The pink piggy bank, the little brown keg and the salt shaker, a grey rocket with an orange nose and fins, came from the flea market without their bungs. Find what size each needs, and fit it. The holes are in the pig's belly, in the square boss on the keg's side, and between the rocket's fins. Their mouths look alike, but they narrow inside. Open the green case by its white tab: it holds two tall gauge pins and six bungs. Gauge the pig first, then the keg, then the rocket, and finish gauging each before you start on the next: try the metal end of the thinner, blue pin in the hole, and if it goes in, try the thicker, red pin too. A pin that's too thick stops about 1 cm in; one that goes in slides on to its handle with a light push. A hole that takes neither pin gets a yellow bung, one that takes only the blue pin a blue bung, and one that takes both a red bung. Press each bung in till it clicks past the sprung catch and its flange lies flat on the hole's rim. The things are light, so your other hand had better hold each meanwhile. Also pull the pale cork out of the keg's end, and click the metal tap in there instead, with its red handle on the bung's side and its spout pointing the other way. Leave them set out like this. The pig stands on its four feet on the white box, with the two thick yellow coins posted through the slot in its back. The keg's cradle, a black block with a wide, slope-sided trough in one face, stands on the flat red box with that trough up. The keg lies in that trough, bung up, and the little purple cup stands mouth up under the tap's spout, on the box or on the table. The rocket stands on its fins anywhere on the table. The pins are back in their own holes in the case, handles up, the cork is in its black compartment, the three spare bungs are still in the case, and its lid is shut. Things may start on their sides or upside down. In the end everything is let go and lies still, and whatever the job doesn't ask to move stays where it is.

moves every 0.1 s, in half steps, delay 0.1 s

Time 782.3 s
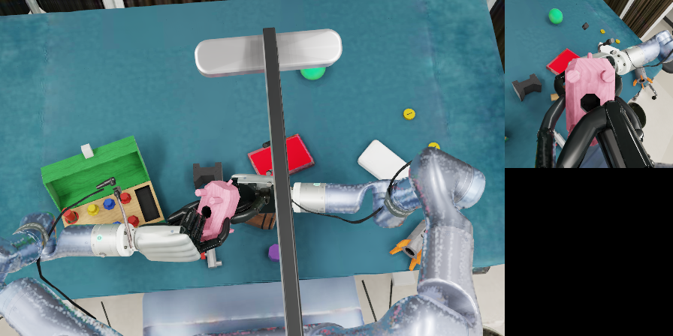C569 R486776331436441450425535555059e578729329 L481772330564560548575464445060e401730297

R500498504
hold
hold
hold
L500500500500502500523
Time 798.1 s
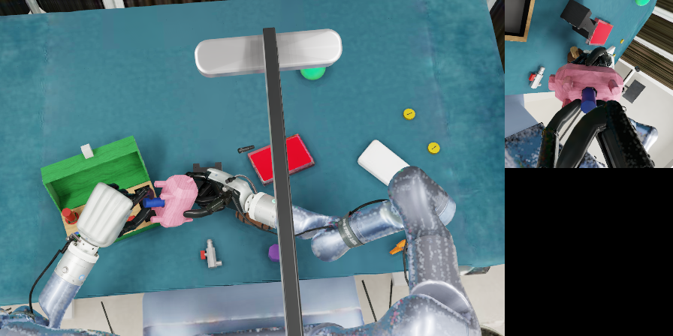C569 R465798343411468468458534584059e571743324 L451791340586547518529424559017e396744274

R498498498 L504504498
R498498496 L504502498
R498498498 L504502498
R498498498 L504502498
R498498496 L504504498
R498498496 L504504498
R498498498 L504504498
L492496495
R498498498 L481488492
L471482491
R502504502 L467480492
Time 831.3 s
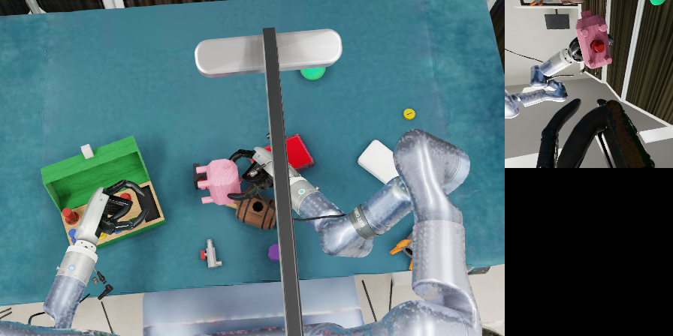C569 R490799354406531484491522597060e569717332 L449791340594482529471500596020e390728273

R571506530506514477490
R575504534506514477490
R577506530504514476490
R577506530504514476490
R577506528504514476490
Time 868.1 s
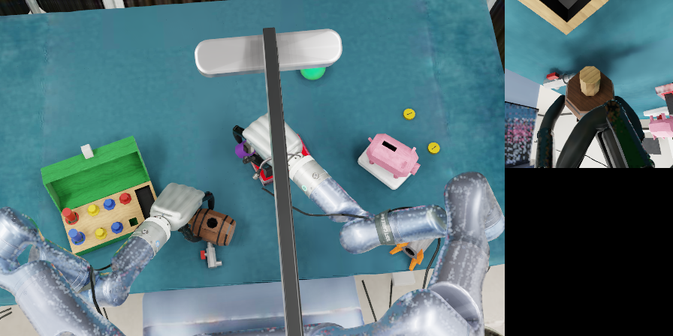C569 R497800372445583507441455568031e589740319 L474821337567570476534500594062e408725306

R489560509497496470490
R492542503498496480490
R493540493496496479490
R494546495499498474490
R491542489496498477490
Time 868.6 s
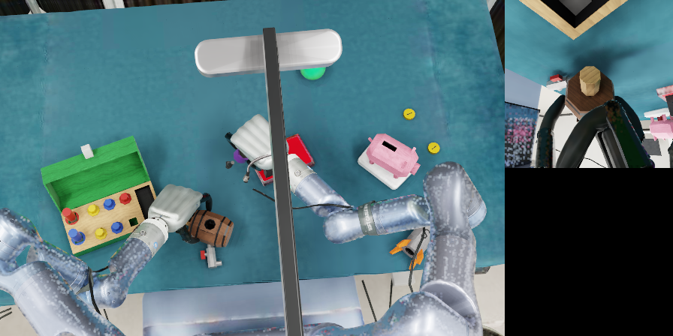C569 R495812373465593505431471566031e581739324 L473821337567570476534500594062e408725306

R493534489496498479490
R497528492498498482490
R495524491498498484490
R497520494499498486490
R496514496499498490490
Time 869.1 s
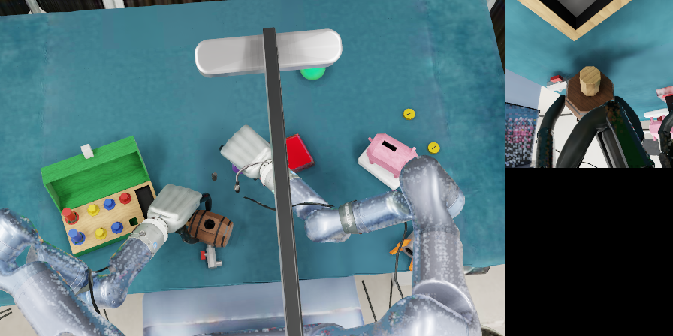C569 R494820371481598502426484565031e572738327 L473821337567570476534500594062e408725305

R498512496499498486490
R498512498500498482490
R496512496498498482490
R498514496498498482490
R498508498499500490490
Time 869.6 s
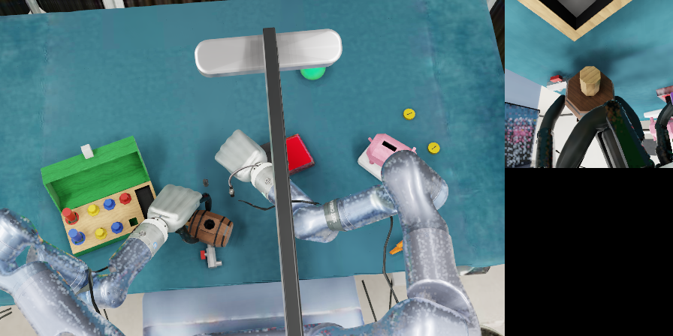C569 R493823369496600501423496564031e566735329 L473821337567570476534500594062e408725305

hold
hold
hold
hold
R498508500
R496516498500496498490
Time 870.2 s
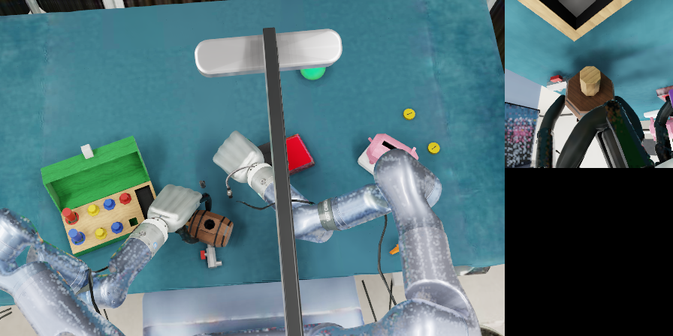C569 R493824369499600501423498564031e563734329 L473821337567570476534500594062e408725305

R496520496
R498520498
R500516498
R500512498
R500508500
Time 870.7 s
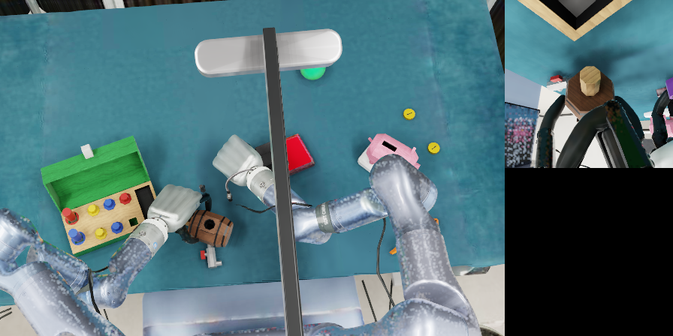C569 R493828369499600501422499563031e562737328 L473821337567570476534500594062e408726305

R500506500
R498502500500500500525
R498500498500500500525
R500494500500500500517
R500490500500500500506
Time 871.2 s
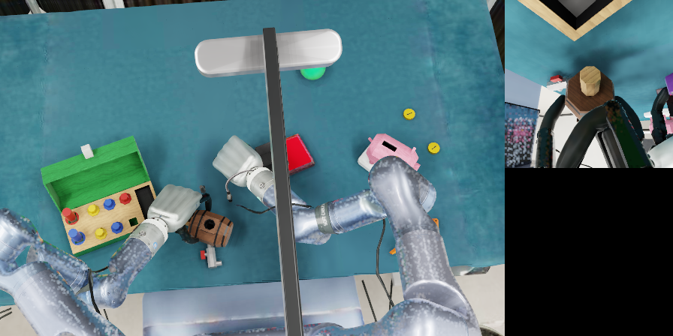C569 R493829369500600501422499563042e562738328 L473821337567570476534500594062e408726305

R500480502
R500474502
R500470502
R500468502
R497464506499510514500 L487490513503488494490
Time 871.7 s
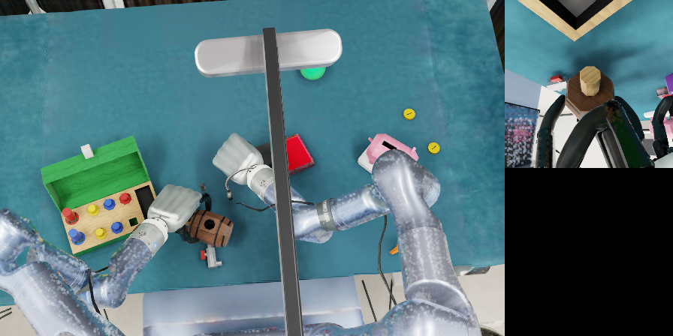C569 R493824368500600501422499563043e563734329 L473821337567570476534500594062e408726305

R497458512495518528500 L475482526507474489490
R496450516495520532534 L464474540511470487490
R494442519495518530534 L461472546511472487490
R495458514496512520518 L468480535509482493490
R493462513498510518506 L470482539507482493490
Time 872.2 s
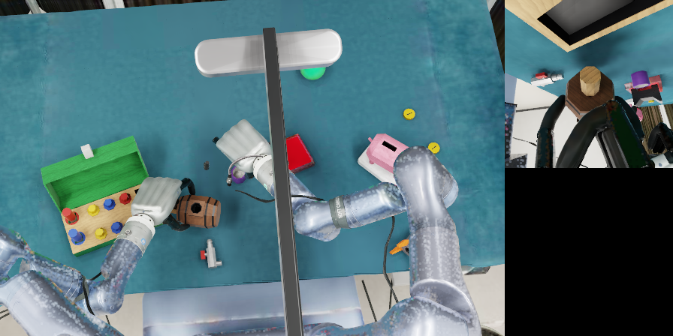C569 R492813371478598498433487573071e570733329 L466817345577564495513491599062e404728300

R487460511496512522505 L467478551509478491490
R488456515498512522505 L460476558511478493490
R483462510497512526500 L472478559513476491490
R477468508495512526500 L482478558513474489490
R480478502496510520500 L491484545511480489490
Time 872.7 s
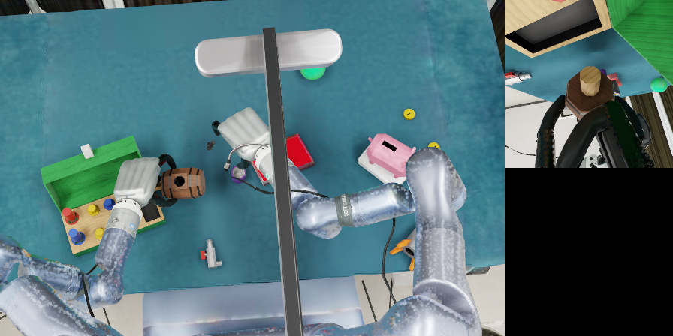C569 R488804373459591498445477580072e573734328 L458812358580558516493482598062e403731298

R480486500496508522500 L505486533511482491490
R482492498496508524500 L515486526511480491490
R484496498496506520500 L522486520511482491490
R488496499497504514500 L514490516509488495490
R492498499499504512500 L513492509507490495490
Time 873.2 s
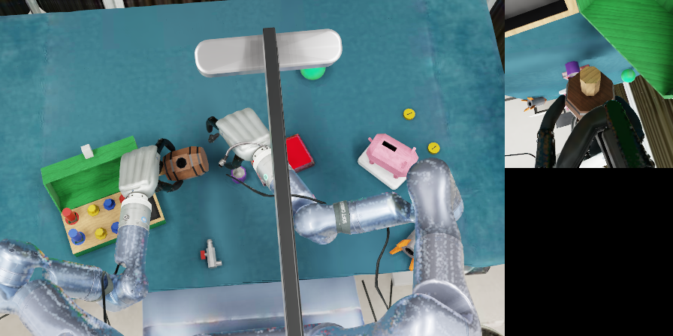C569 R483802373443582497455472585073e574740325 L460808365580549534476474594062e407740298

R494498499499504514500 L514492505507490495490
R494500499497502514500 L514494503507490495490
R494500501497502512500 L514494503509490495490
R494498499497502512500 L514492505509490495490
R494498499497502512500 L514492503506492497490
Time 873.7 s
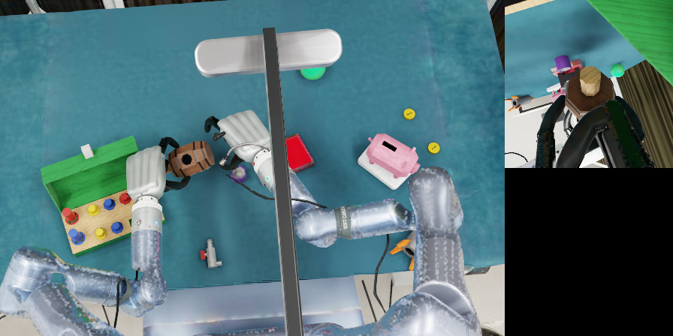C569 R482802373434575497461470587073e575744323 L463807366579543544466470589062e412747297

R498498502499502506500 L508494503
L504496502
L500496502
L500496502
L502496502
hold
